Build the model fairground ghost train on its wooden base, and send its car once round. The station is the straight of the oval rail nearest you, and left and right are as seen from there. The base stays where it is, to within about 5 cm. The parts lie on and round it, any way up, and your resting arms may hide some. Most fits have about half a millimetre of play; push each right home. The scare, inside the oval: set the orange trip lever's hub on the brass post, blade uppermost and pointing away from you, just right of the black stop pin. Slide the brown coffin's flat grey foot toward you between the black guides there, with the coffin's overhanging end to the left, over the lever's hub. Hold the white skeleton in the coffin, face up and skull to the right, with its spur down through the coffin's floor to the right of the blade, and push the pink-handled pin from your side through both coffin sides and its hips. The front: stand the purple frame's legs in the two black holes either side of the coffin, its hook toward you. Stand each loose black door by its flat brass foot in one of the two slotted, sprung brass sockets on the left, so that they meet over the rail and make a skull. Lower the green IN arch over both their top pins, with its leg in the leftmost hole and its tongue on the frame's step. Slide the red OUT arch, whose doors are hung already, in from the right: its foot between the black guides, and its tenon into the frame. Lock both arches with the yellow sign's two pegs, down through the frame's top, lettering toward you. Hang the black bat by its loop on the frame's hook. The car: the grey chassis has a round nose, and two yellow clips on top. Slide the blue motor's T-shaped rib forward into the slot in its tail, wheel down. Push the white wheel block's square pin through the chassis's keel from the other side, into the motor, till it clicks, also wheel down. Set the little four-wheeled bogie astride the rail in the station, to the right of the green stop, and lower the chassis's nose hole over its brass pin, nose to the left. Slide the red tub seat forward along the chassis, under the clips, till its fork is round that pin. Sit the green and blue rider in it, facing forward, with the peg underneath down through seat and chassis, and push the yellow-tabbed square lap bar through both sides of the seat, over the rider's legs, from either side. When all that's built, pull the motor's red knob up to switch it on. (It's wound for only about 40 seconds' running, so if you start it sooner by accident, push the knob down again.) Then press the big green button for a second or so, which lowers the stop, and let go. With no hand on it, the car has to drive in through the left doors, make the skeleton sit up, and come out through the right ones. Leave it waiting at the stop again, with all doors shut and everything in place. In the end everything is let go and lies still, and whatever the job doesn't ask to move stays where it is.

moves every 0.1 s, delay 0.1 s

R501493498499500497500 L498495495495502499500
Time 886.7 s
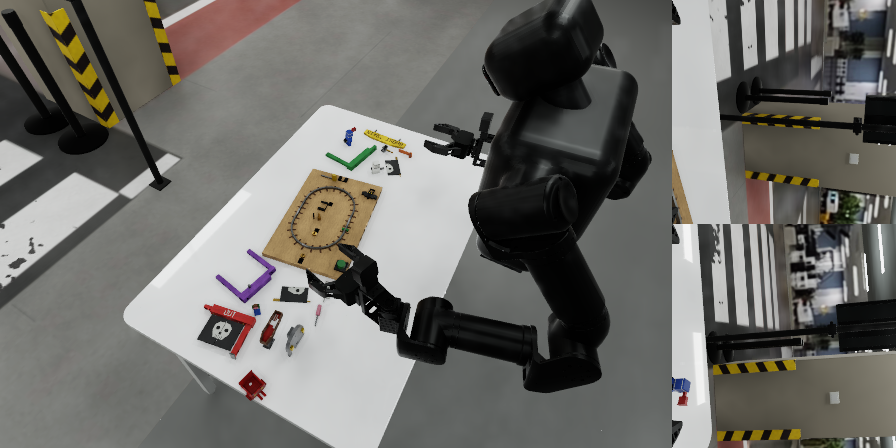C550 R571710528411500545545508589100e680674440 L490705403433514573573494568100e613679334

R502486497499499495500 L495490490490505499500
R505475495499498491500e537470515 L493484485486507500500e476483452
R506472493498497486500e547458525 L492484484485508499500e470479448
R504471486497495483500 L494486486483509499500
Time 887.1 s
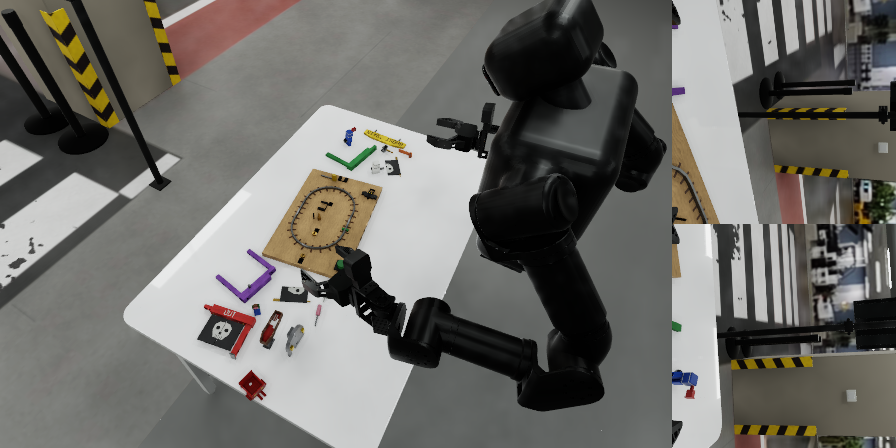C550 R573705528411510544545506589100e687667442 L488702399438526574577502563100e608676323

R505473487497496482500 L494485487484508499500
R505476489498496482500e530458534 L494485487484508499500
R505478490498496482500e526462543 L494485487484508499500
R504483489497495481500 L494486488484508499500
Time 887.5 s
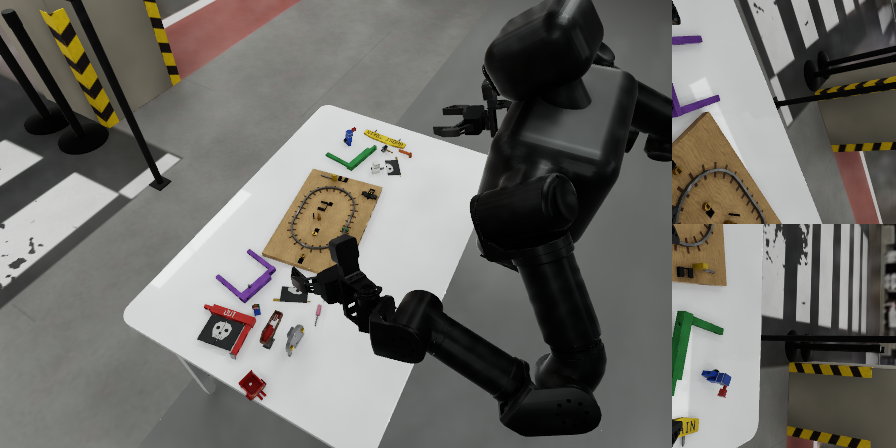C550 R575696524415535539542500591100e700651453 L486698393449545573584512552100e595669310

R504483492498495481500 L493485488484508499500
R504484495499495482500 L493485488484508499500
R503485497500496483500 L492485488484508500500
R503487499500496483500e482498576 L493486488484509500500
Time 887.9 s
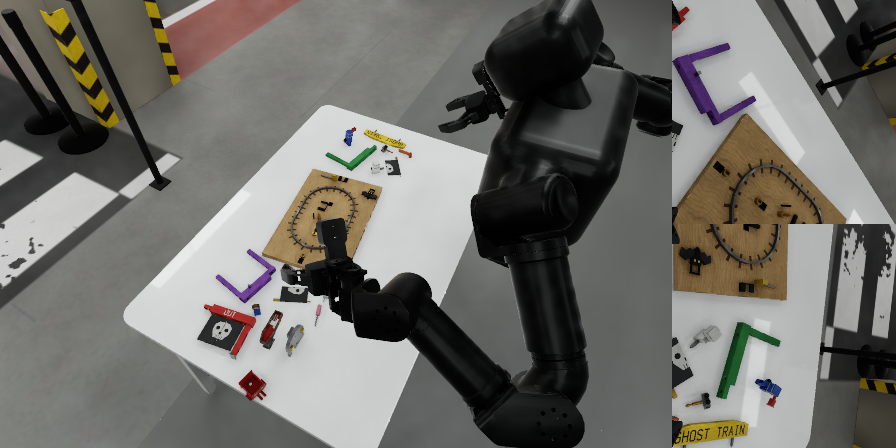C550 R578693518427561531536496593100e701647472 L484693388458563565590520538100e580661301

R503488500500496483500e480477585 L493486488484509499500
R507498499499497481500e478463578 L492486487484508499500
R507504496499496481500e474459567 L492486486484507499500
R504504498499497489500 L492487486485507499500
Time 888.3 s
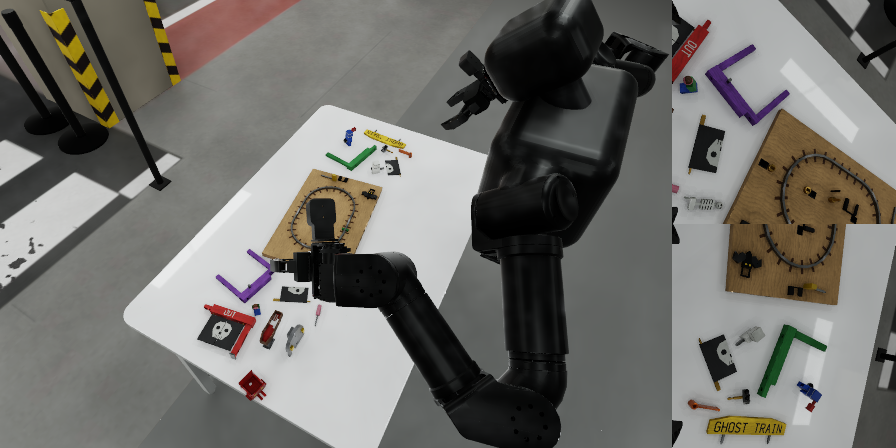C550 R581691515445580525528489595100e693640501 L482687382469579552595525519100e563648296

R501501501 L493489488487506499500
L494492489490504499500
L496495494494502500500
L497496495496502500500
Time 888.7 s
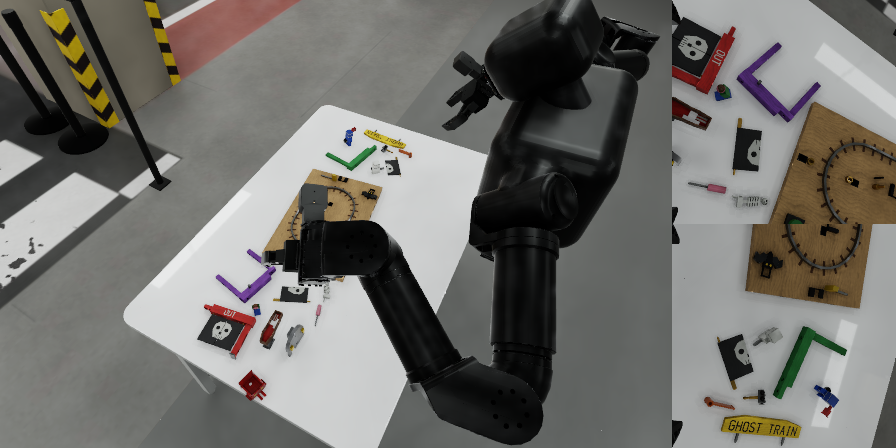C550 R581691516447581525527489596100e690635508 L480684379473586543596525510100e554640295

L498496495496502499500
L496495494495502500500
L496495494495502500500
Re499506499 L497495494495502499500
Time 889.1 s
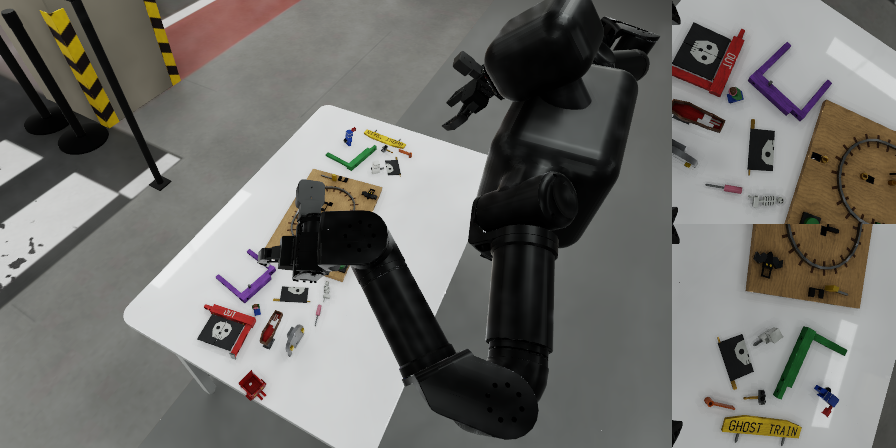C550 R581691516447581525527489596100e690636508 L479682376475589538597525505100e551636295

Re499507498 L497495495496502499500
L498497498
hold
hold
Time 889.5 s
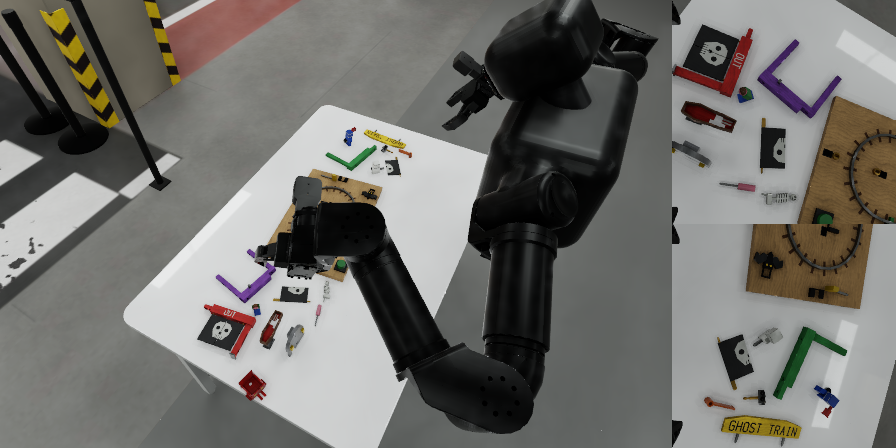C550 R581691516447581525527489596100e689637507 L478681375476591535597524503100e549634295

hold
R500507504500501501460
R501514508500502502460
R501523512500503502460
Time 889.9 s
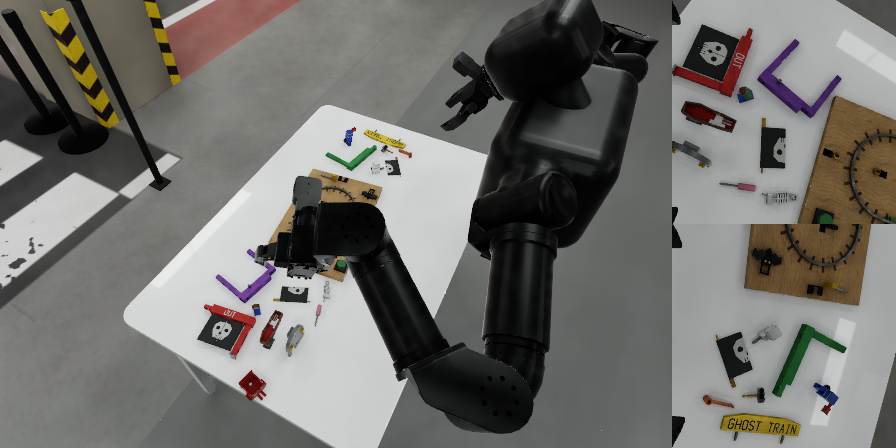C550 R581694518446580526529489595082e690639505 L478681375476591535597524502100e549634295

R501529515500504503460
R501520508499503502462
R501520507499503503473
R499525515500504504484
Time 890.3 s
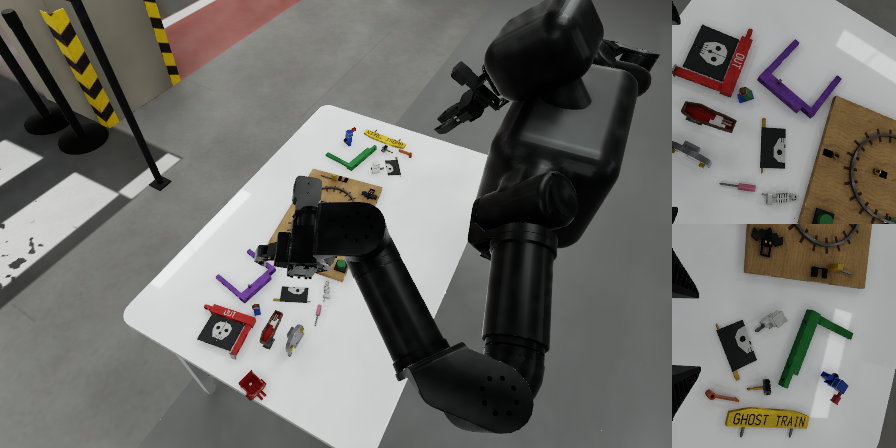C550 R582703524444578529533488594034e693646498 L478681375476591535597524502100e549634295

R501530514499505504494
R501531515499505505500
R502533514499505505500
R503534514499505504500
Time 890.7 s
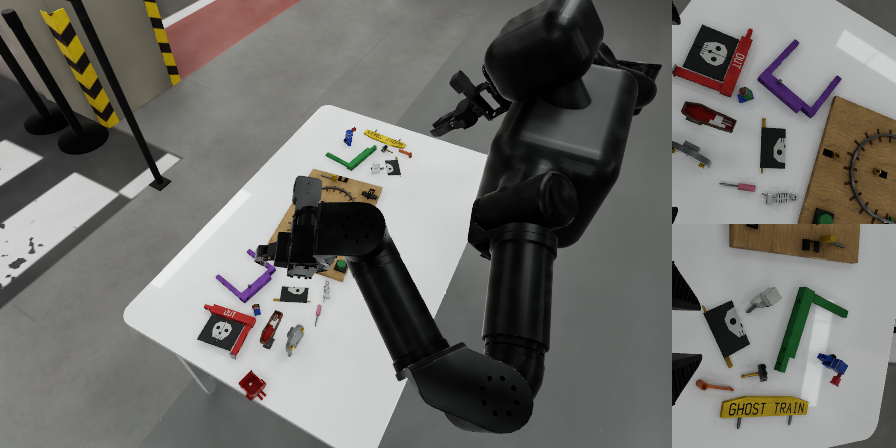C550 R581714532441573534541490591029e695650491 L478681375476591535597524502100e549634295

R502533514499506504500
R502534515499506504500
R501533515499505505500
R502533516500505505500
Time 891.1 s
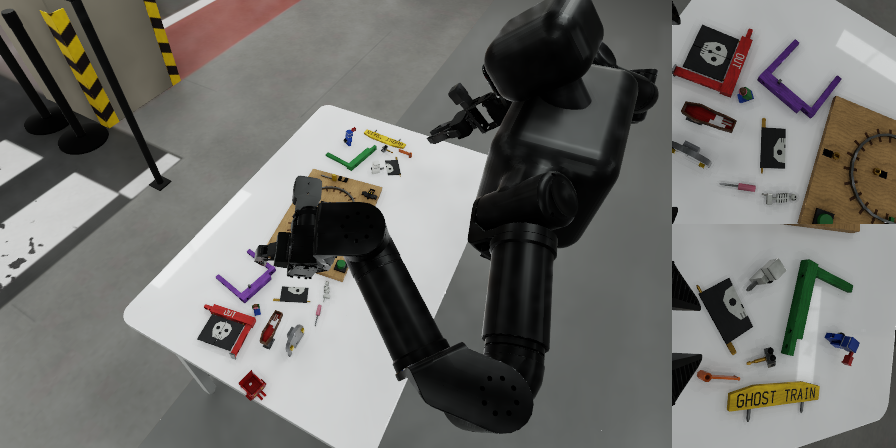C550 R582726538440570538547493588029e695653487 L478681375476591535597524502100e549634295

R502533517500506505500
R501532516500506504500
R501532517500505504500
R500532518500505505500
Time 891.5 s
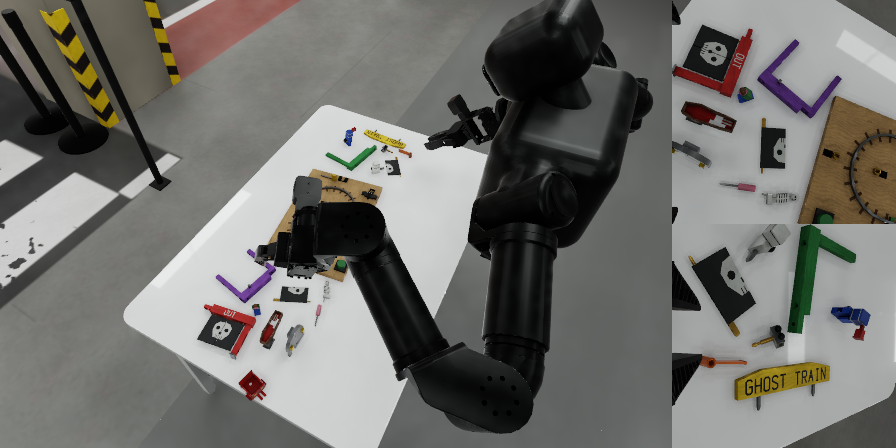C550 R582739546438565544554496584029e692659484 L478681375476591535597524502100e549634295

R501532518500505504500e486522492
R500519509499503502500
R499515508500502502500
R498515510500502503500
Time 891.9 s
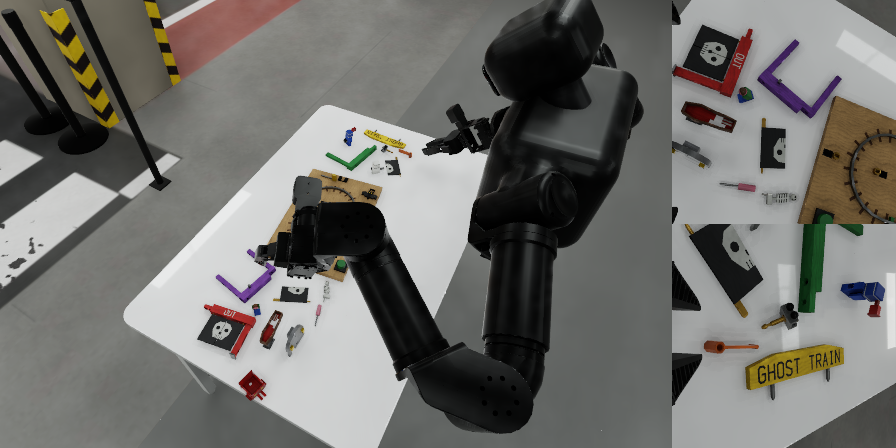C550 R583748551438563546558498581029e688665482 L478681375476591535597524502100e549634295

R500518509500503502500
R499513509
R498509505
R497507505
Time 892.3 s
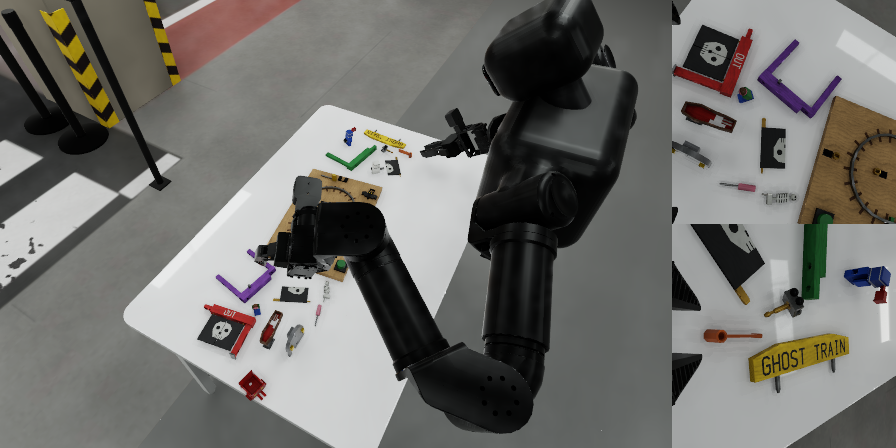C550 R583754554438561548561499580029e685669482 L478681375476591535597524502100e549634295

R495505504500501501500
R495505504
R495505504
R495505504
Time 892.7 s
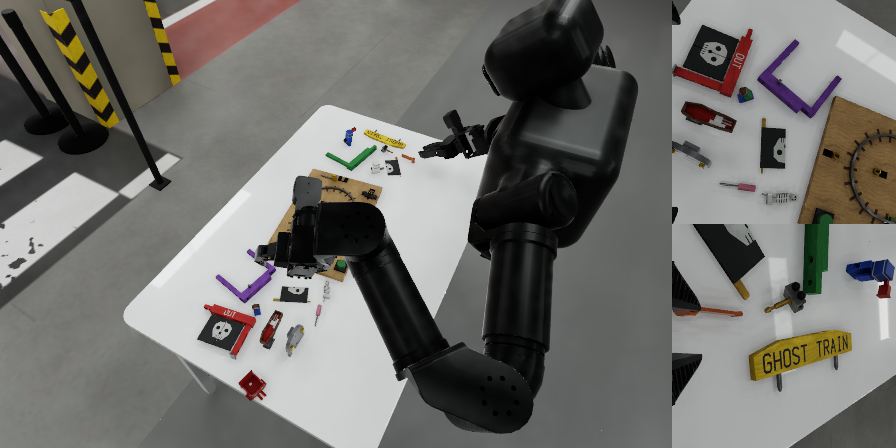C550 R582757556438561549561499579029e682671482 L478681375476591535597524502100e549634295

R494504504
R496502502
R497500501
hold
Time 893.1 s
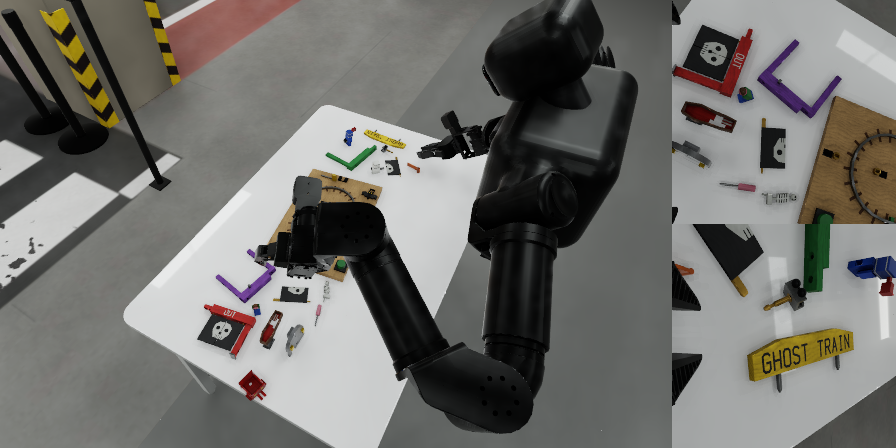C550 R581758557438561549562499579029e681672483 L478681375476591535597524502100e549634295

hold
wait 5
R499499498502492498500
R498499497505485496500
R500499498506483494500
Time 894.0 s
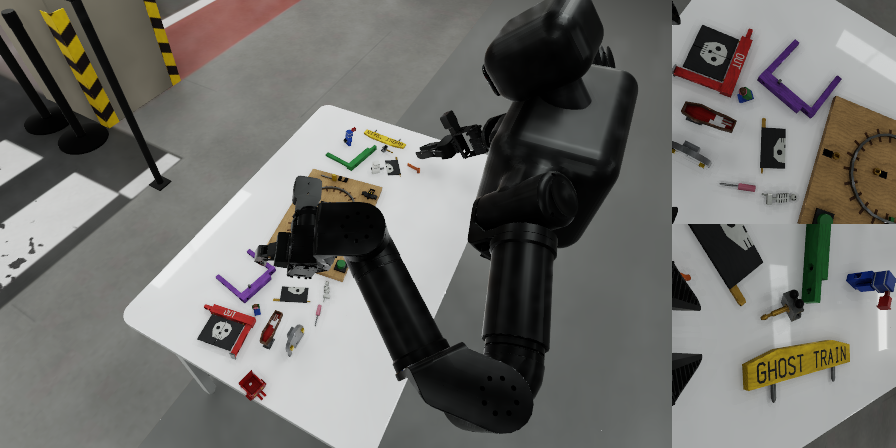C550 R579757556435561545555497583029e681670485 L478681375476591535597524502100e549634295

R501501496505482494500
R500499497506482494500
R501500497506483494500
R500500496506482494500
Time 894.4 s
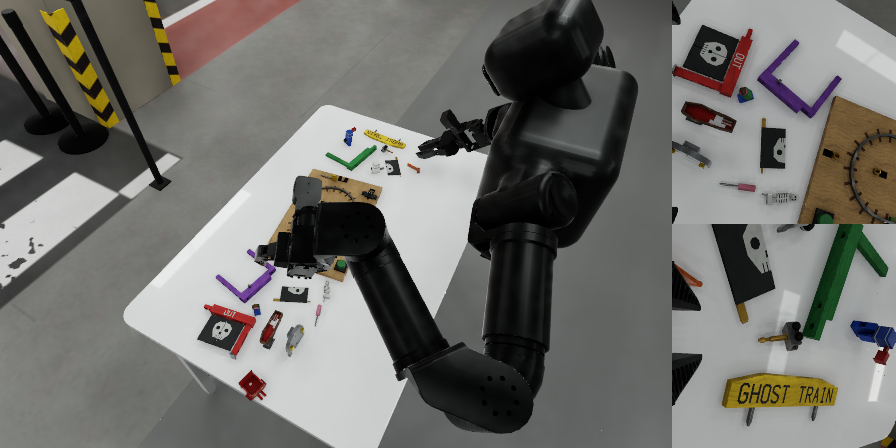C550 R579756555429563532528484595029e682664495 L478681375476591535597524502100e549634295

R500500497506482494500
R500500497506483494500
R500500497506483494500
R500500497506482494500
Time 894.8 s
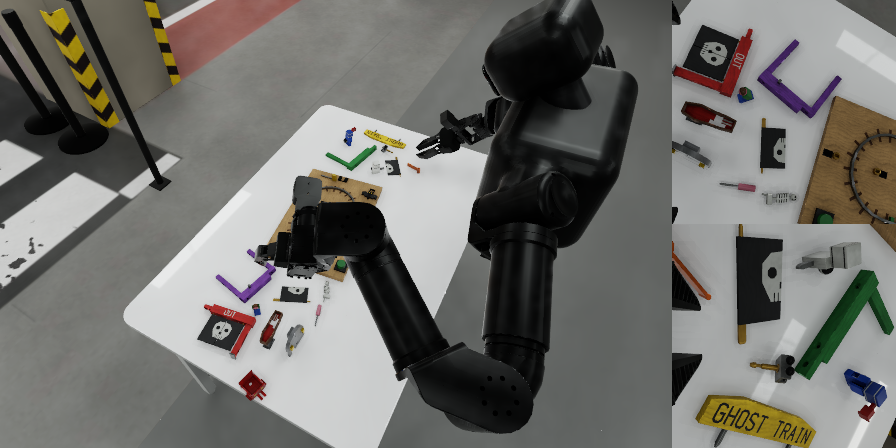C550 R578756554427566520505476597029e681659501 L478681375476591535597524502100e549634295

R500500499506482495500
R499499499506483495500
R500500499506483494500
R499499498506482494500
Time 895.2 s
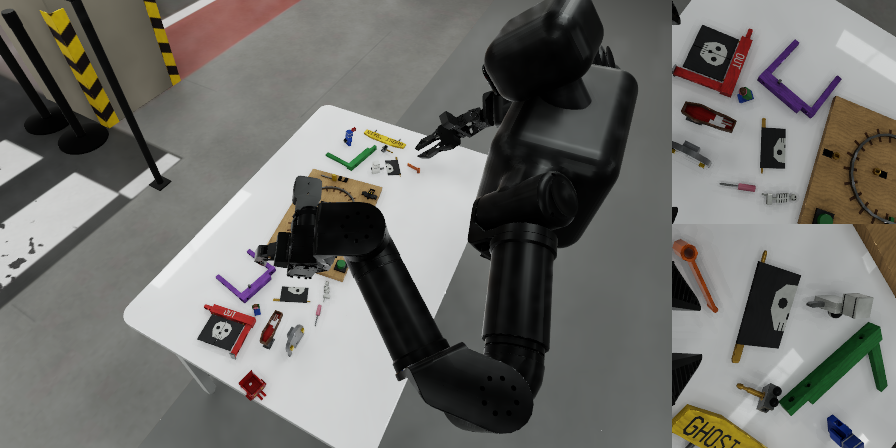C550 R578756552430571506475467591029e678654509 L478681375476591535597524502100e549634295

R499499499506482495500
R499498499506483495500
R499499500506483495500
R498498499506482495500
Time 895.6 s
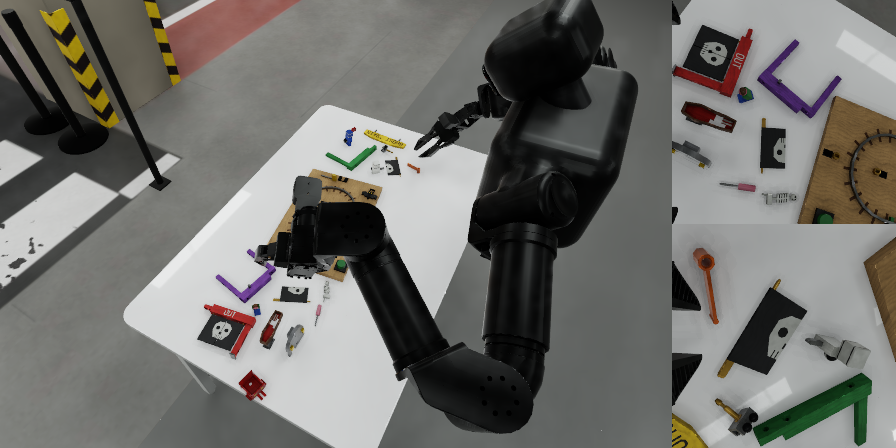C550 R578755551434575496453463580029e674651515 L478681375476591535597524502100e549634295

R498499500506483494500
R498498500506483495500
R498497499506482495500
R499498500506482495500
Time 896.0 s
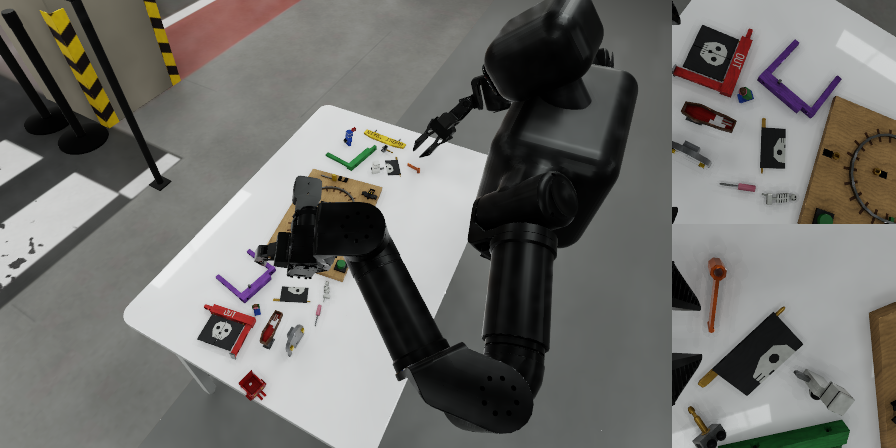C550 R578755550444582485428462559029e668650519 L478681375476591535597524502100e549634295

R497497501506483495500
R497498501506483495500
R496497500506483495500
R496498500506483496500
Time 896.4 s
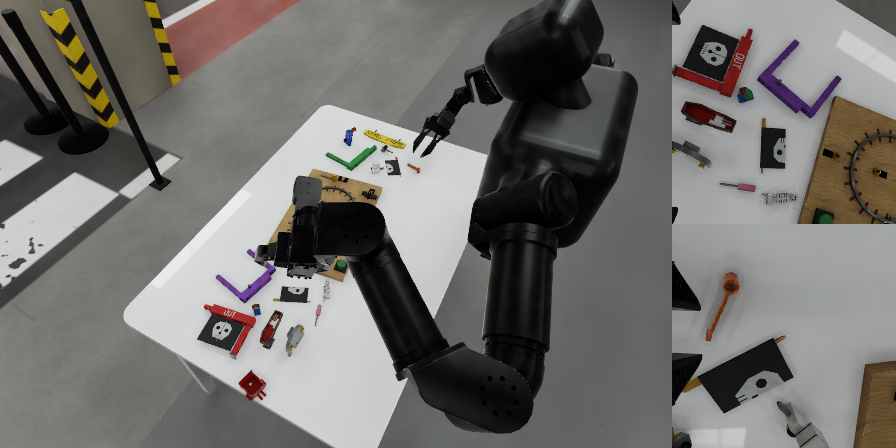C550 R578755550454587480415464538029e663650522 L478681375476591535597524502100e549634295

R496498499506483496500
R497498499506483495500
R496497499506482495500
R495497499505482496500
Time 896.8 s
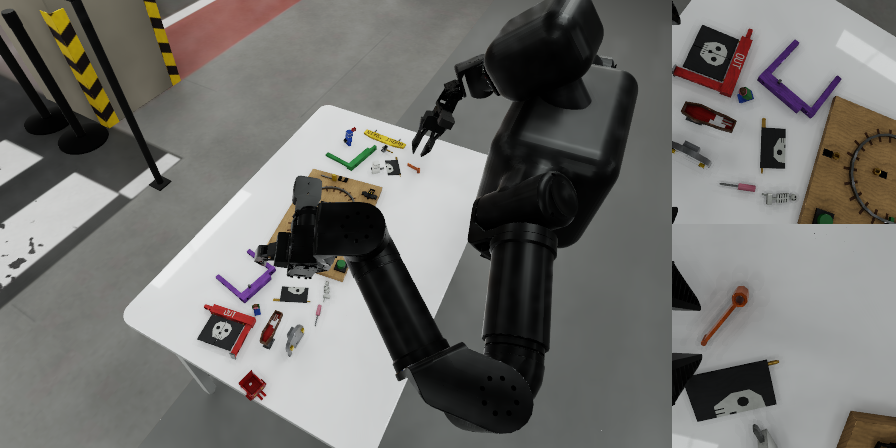C550 R578754549467592478406469511029e657651524 L478681375476591535597524502100e549634295

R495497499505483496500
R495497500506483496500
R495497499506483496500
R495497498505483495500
